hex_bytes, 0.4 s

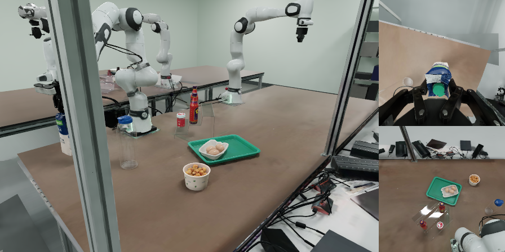R -565 391 1091, 0 100 1, -86 0 52, 52. Camera 614, 0 36 93, 100 -1 0

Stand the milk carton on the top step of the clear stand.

73467A3397F07FF63735A
